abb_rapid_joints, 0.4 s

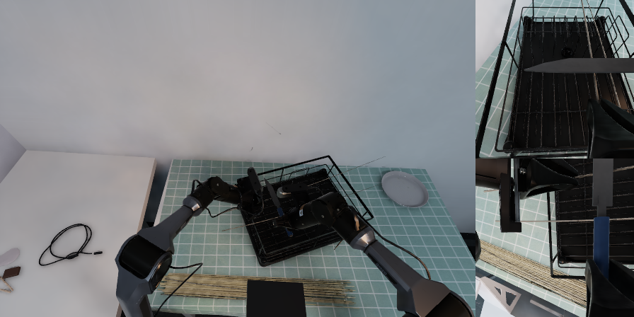R joints 36 88 -77 8 63 15, 283 -78 217, 22 30 -93, 30 -93 -22, 15. L joints -23 103 -80 -52 44 77, 375 -4 181, 24 -71 -66, -95 -32 1, 3. Camera -50 53 925, 63 4 -77, 6 -100 0
T_ROB_R: MoveAbsJ [36.4,88.1,-76.9,8.3,62.6,15.4], vmax, fine, tool0;
T_ROB_R: g_MoveTo 14.8;
T_ROB_L: MoveAbsJ [-23.0,103.4,-80.0,-51.5,43.9,76.6], vmax, fine, tool0;
T_ROB_L: g_MoveTo 2.5;

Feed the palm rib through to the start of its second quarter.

T_ROB_R: MoveAbsJ [36.6,89.1,-77.2,8.1,61.7,15.5], vmax, fine, tool0;
T_ROB_R: g_MoveTo 0.0;
T_ROB_L: MoveAbsJ [-22.4,103.6,-80.8,-51.7,45.0,76.4], vmax, fine, tool0;
T_ROB_L: g_MoveTo 0.0;
